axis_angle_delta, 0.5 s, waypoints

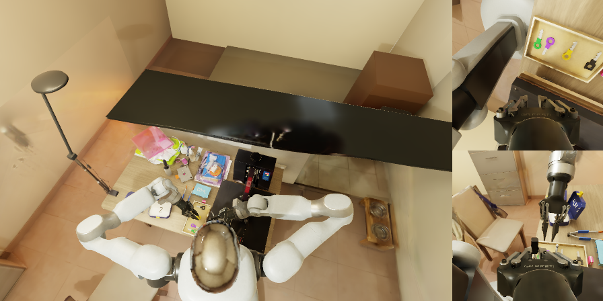R 257 39 251, -4 78 -62, 98 -9 -16, 14. L 302 126 167, -32 -59 -74, 94 -8 -34, 23. Camera -101 -20 1455, 56 -2 -83, -2 -100 1

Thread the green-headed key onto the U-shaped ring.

right position: 0.0 0.0 0.0; gripper: 0.0
left position: -1.7 3.3 -4.9; rotation: 0.58 -0.65 -0.49 17.4
